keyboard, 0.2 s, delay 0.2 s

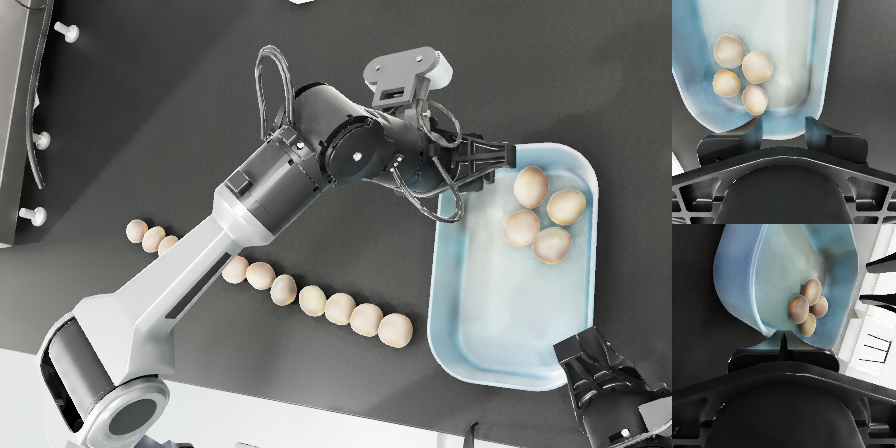R -106 623 49, -30 58 76, -25 -82 52, 0. L -210 604 225, 13 98 13, -98 11 14, 44. Camera 693, -50 83 26, 86 52 0

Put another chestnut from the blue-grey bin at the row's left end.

L> d9 q1 x1
